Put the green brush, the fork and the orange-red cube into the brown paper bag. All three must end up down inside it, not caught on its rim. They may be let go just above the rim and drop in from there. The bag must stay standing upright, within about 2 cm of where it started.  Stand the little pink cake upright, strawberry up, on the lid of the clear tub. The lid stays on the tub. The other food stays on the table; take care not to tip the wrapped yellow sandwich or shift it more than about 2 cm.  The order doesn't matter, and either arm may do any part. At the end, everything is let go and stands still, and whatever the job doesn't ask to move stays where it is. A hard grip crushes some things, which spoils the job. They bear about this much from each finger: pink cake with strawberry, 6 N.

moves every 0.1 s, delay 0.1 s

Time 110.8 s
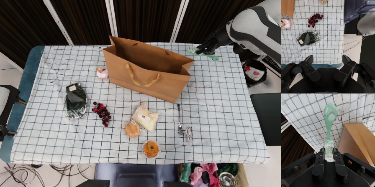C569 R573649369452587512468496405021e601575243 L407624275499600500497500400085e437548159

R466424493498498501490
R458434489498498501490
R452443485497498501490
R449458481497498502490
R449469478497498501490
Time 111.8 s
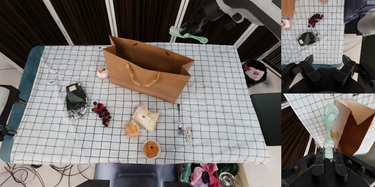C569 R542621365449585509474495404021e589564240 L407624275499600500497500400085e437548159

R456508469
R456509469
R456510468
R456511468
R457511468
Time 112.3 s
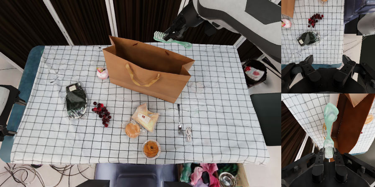C569 R525623359449585509475495403021e584560237 L407624275499600500497500400085e437548159

R470509473
R474508474
R477507476
R478507477
R482506479
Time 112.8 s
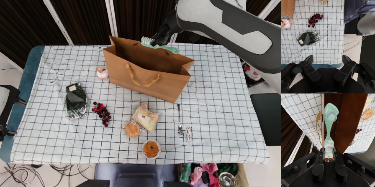C569 R514626355449585509475495403021e581558235 L407624275499600500497500400085e437548159

R484506480
R486505480
R488505481
R488504481
R489504481e484487485
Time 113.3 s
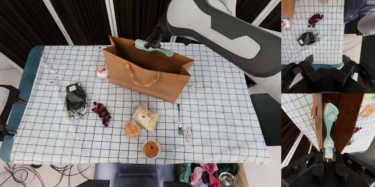C569 R509627353449585508475494403021e579557235 L407624275499600500497500400085e437548159

R490504482
R491505482
R494505483499501497490
R497505484499502497490
R500504486499502498490
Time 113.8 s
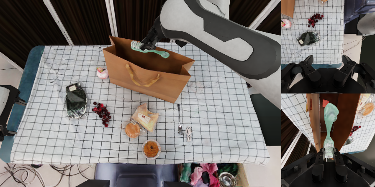C569 R505627352448585508476494403021e578557235 L407624275499600500497500400085e437548159

R502504487499502498490
R503504487499502498490
R502504487499502498490
R502503488499502498490
R502501490
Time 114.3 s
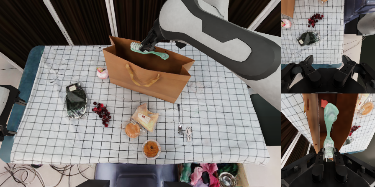C569 R505628350448585507474493404021e577556234 L407624275499600500497500400085e437548159

R502499493
R501498497
hold
hold
hold
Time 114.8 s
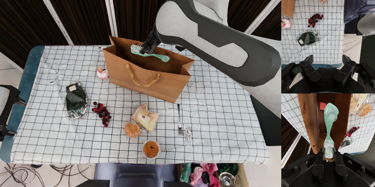C569 R506628348451587508473494404021e575554231 L407624275499600500497500400085e437548159

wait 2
R498501501
R497501501
R497501501
R497500501
R497500501
R497500501
R498499501
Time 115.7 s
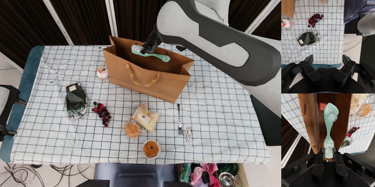C569 R506628348451587508473493404021e575554231 L407624275499600500497500400085e437548159

R498499501
R499498502
R500497502
R501497502
R501498502
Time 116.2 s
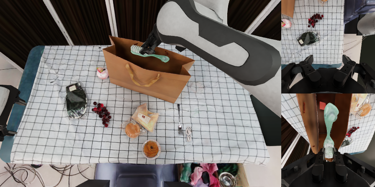C569 R505628348450586508473493404021e575554231 L407624275499600500497500400085e437548159

hold
hold
hold
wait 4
R500500500500500499533
R500500500500500499533
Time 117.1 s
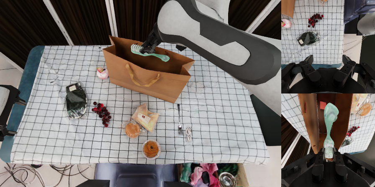C569 R506628348450586508473493404021e575554232 L407624275499600500497500400085e437548159

R500500500500500499533
R500500499500500499524
R507497488500500499512
R515495477
R523493465
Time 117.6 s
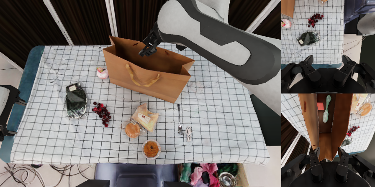C569 R505627348448585508474493404054e575553229 L407624275499600500497500400085e437548159

R531493455500502497500
R537496450498508492500
R538499447496514488500
R539502446495518485500
R539503447495520484500
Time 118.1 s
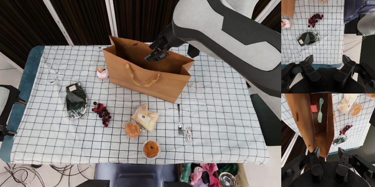C569 R512621335445583507469488406054e566547215 L407624275499600500497500400085e437548159

R541503448496521483500
R543502450497522484500
R544502451497522485480
R542502452497523487480
R539505453496524488481
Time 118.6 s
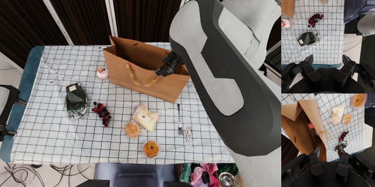C569 R524620320460591511449487415038e542545195 L407624275499600500497500400085e437548159

R536508453496524490500e453518447
R535514454496524491500e458519452
R534519456496524491500
R533526459496524492500
R532530463496523491500
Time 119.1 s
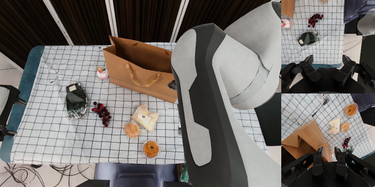C569 R535625307472595512430488430034e530549183 L407624275499600500497500400085e437548159

R530535468497523491500
R529538474498524491500
R527542480498524491500
R525544484498524490500
R525545489498524490500
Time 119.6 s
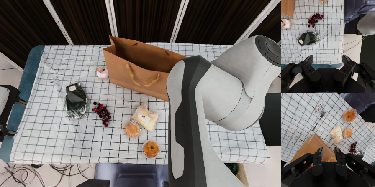C569 R541639299481598510415489448034e524552180 L407624275499600500497500400085e437548159

R525545492498524490500e480512505
R526545494497524490500e482510510
R525545494497524491500
R524546495497523491500
R523547497497523492500
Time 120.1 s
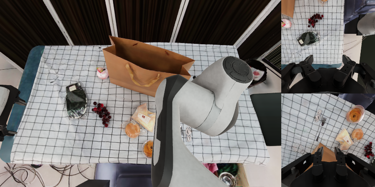C569 R546656297494600507405496470034e520554184 L407624275499600500497500400085e437548159

R522547497497523493500
R521548498496523493500
R521548498496522494500
R520548499496522494500
R519547499498518496500
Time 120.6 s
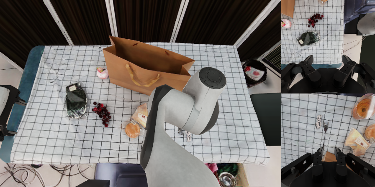C569 R552674296505600500400505492034e516557194 L407624275499600500497500400085e437548159

R516546501500513498500
R513532502501509500500e507500528
R511528501501507501500e509499526
R510525501501506502500
R508525501502505502500
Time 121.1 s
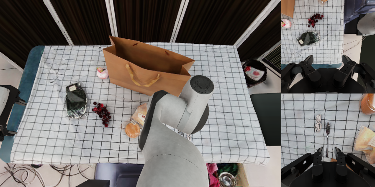C569 R554687296508600499400508499034e515559205 L407624275499600500497500400085e437548159

R509520500501505501500
R509518500501504501500
R510516500501503501500
R510515500
R511513499
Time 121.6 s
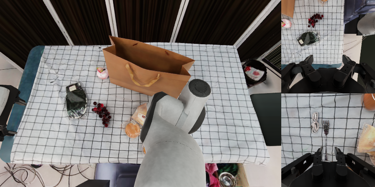C569 R554694296507600499400507501034e516560210 L407624275499600500497500400085e437548159

R511512499
R512512499
R512512499
R512511499
R513508499
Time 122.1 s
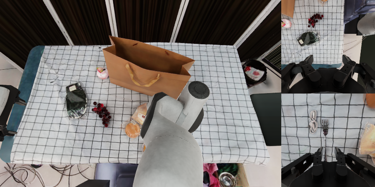C569 R554697296505600499400505501034e516561213 L407624275499600500497500400085e437548159

R513505499
R513504499501502498500
R513504498501502498500
R513504498501502498500
R513504497
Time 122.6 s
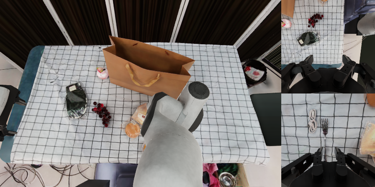C569 R554698297505600499400505502034e516561214 L407624275499600500497500400085e437548159

R511503496
R508503496
R505502497
R502502498
hold
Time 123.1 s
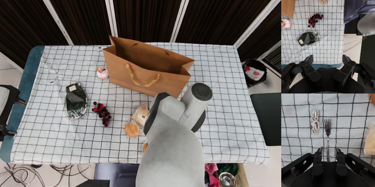C569 R557698296506600499400506504034e516562215 L407624275499600500497500400085e437548159

hold
hold
hold
R499499501
R498498501
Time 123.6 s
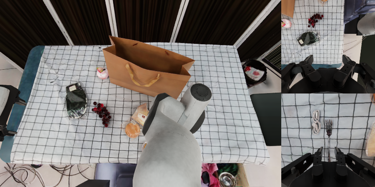C569 R558699296507600499400507503034e515562215 L407624275499600500497500400085e437548159

R498498501
R499498501
hold
hold
hold
hold
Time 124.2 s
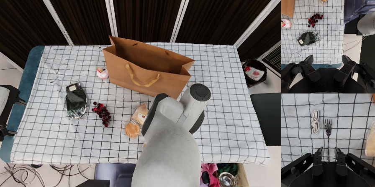C569 R557699296507600500400507503034e515562215 L407624275499600500497500400085e437548159

hold
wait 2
R499503500
R500506500
R500508501
R500511501
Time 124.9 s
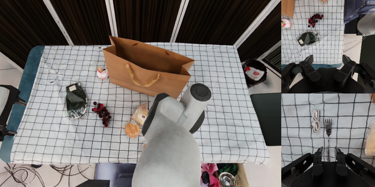C569 R557699296507600500400507504034e515563215 L407624275499600500497500400085e437548159

R502513502
R504513503
R505513505
R504513507
R503512507
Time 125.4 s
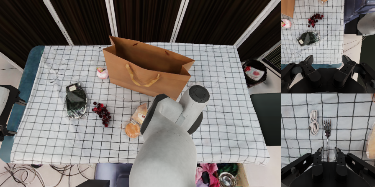C569 R557702295507600499400507504034e514564216 L407624275499600500497500400085e437548159

R503512507
R503512507
R503511507
R502511507
R502511506
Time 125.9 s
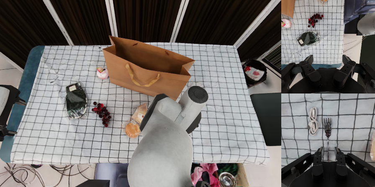C569 R557705296507600499400507504034e513566219 L407624275499600500497500400085e437548159

R501511506
R502511506
R502510506
R502510506
R501510506
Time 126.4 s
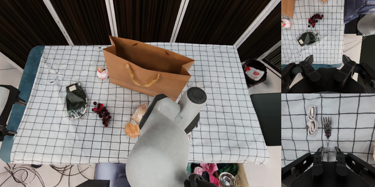C569 R557707296507600499400507504034e512568221 L407624275499600500497500400085e437548159

R501511506
R500500500
R500500500
hold
hold
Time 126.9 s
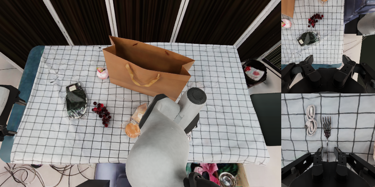C569 R557708296506600499400506504034e512568221 L407624275499600500497500400085e437548159

R501499500500500500466
R501499500500500500466
R501499500500500500467
R502500499500500500483
R501501498499500500491
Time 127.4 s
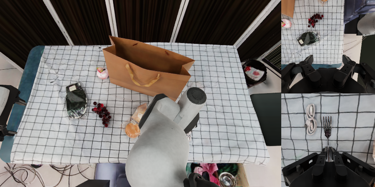C569 R557707297507600500400507504006e512568221 L407624275499600500497500400085e437548159

R500502497499500500494
R500502497499500500494
R500502497499500500494
R500502497
R500501497
R500501497
R500501497
R500502497
R500502497
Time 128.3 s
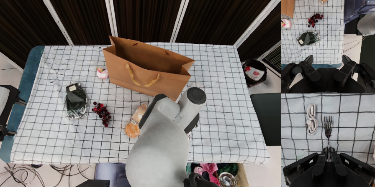C569 R557707296507600500400507503007e512567219 L407624275499600500497500400085e437548159

R500502497
R500502497
R499487497
R498471497
R496450495
R489432492500502504494
R485424483500497506494
R484426473500491507494
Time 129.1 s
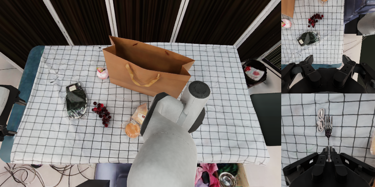C569 R560691297512599500401512501007e514562210 L407624275499600500497500400085e437548159

R486431469499484506494e519474423
R489435470499479505494e511486427
R492434477499475504494
R496430484500473502494
R499425488501472500494
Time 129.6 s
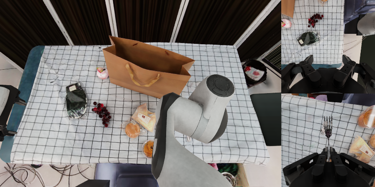C569 R557667288505600500403505477007e520554186 L407624275499600500497500400085e437548159

R499421491502472498494
R495418495502472498494
R491417499502471499494
R482422509502471500494
R476428518502472500494
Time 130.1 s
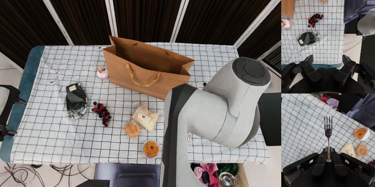C569 R558640288506600502416507446006e520556174 L407624275499600500497500400085e437548159

R471445526501474501494
R468458531500476501494e525483514
R474474524499483503494e524483514
R472486527498483504494
R470492531497482505494
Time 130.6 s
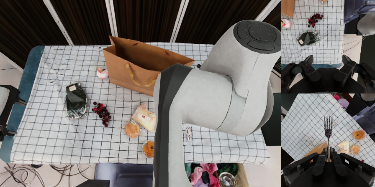C569 R550626296509599507432511428006e523554175 L407624275499600500497500400085e437548159

R468495537497480504494
R466496543498479504494
R467498546499479504494
R468499547499480505494
R469500547499480505494
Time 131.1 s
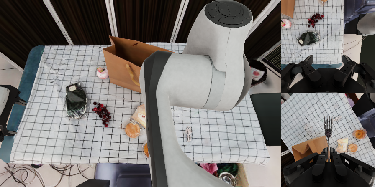C569 R539627308508599507450510414006e531549185 L407624275499600500497500400085e437548159

R468500546499480505494
R468500546499482505494
R467500546499484506494e573489561
R466499546499490507494e602495573
R464499546499495508494
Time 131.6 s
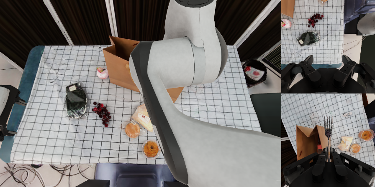C569 R531630322512599508470511405006e546546202 L407624275499600500497500400085e437548159

R461500547498498512494
R461502546497500514494
R472507532494501512494
R476511527494501508494
R479508524496501504494
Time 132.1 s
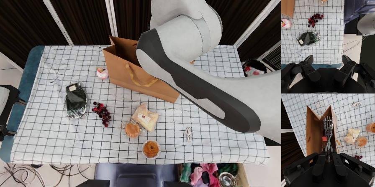C569 R521631336503600509471509405006e571550223 L407624275499600500497500400085e437548159

R481503523497502501494
R484500518
R486500516
R489502515
R492503514
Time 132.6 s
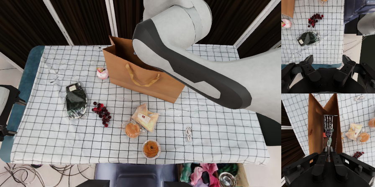C569 R515631342502600508471509405006e574555233 L407624275499600500497500400085e437548159

R493504514
R493504513
R492504512
R492504512
R493504510
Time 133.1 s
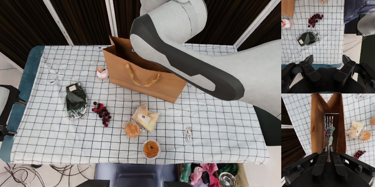C569 R513632346502600508471508405006e573558237 L407624275499600500497500400085e437548159

R495504508
R497503506
R498502505
R499502504
R498502504
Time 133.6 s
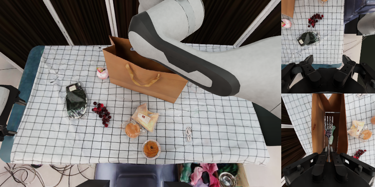C569 R512632347502600507470507405006e573560240 L407624275499600500497500400085e437548159

R498502503
R499501501e497500500
Re497498498
hold
R500498498
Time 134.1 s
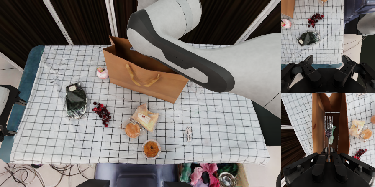C569 R512633348503600506469506405006e572561241 L407624275499600500497500400085e437548159

R500497498
R500498497
R500498497
R500498497
R500498497
R501498498
R502498498
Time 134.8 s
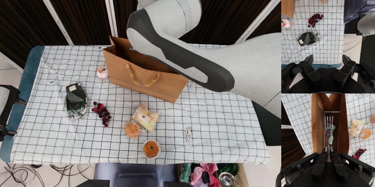C569 R511633348502600506469506405006e572561241 L407624275499600500497500400085e437548159

R502499499
R501500499
R501501499
R500502498
R500503498
